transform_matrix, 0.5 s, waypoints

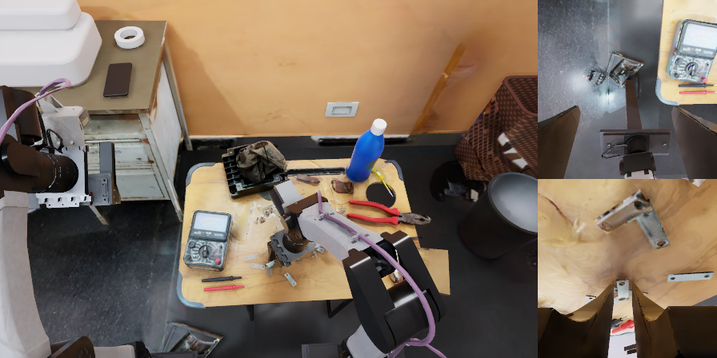R 232 -66 14, -3 12 -99, -90 -44 -3, 17. L 278 266 304, 46 -3 -89, -1 -100 3, 87. Camera -7 -30 847, 49 -3 -87, -5 -100 1
right matrix: 0.439 -0.898 -0.028 0.232 -0.890 -0.439 0.123 -0.066 -0.123 -0.029 -0.992 0.014; gripper: 0.017
left matrix: 0.889 -0.008 0.457 0.278 0.004 -1.000 -0.027 0.266 0.457 0.026 -0.889 0.304; gripper: 0.087

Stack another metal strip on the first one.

right matrix: 0.440 -0.897 -0.031 0.233 -0.889 -0.440 0.126 -0.064 -0.127 -0.028 -0.992 0.016; gripper: 0.000
left matrix: 0.889 -0.009 0.458 0.278 0.004 -1.000 -0.027 0.266 0.458 0.026 -0.889 0.304
